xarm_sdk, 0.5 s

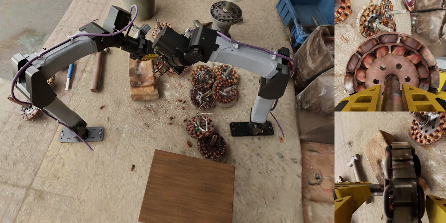R 210 -9 277, 63 27 -73, -38 -71 -59, 70. L 242 42 259, 0 -84 -54, -23 -52 82, 17. Camera -283 12 844, 42 -2 -91, -4 -100 0
right.set_servo_cartesian([209.9, -8.9, 277.0, -140.8, -20.1, -43.7])
right.set_gripper_position(640)
left.set_servo_cartesian([241.6, 42.3, 259.0, 123.1, -11.3, -7.3])
left.set_gripper_position(154)

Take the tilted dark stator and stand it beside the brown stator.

right.set_servo_cartesian([163.7, -49.9, 260.6, -147.2, -21.7, -39.1])
right.set_gripper_position(722)
left.set_servo_cartesian([249.4, 40.0, 293.3, 118.7, -14.4, -8.5])
left.set_gripper_position(0)
